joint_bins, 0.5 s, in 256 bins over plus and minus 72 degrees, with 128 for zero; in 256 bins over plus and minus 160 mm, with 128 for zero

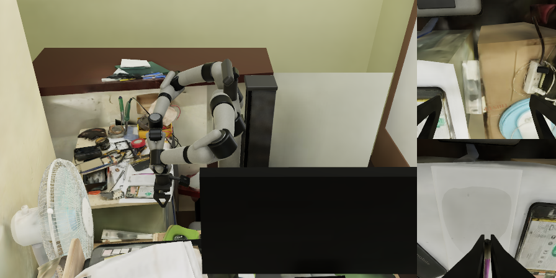R joints -63 27 -78 -113 -33 -14 -80, 352 66 49, 1 -1 -100, -6 100 -1, 6. L joints -65 85 -77 -124 -53 -51 -46, 310 251 63, 0 1 -100, 3 100 1, 89. Torso joints 520. Base. Camera 149 1549 1245, -1 -83 -56, -100 2 0

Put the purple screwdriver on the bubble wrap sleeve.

128 124 124 132 127 132 131 0 128 128 128 128 128 128 128 252 128 128 128 128
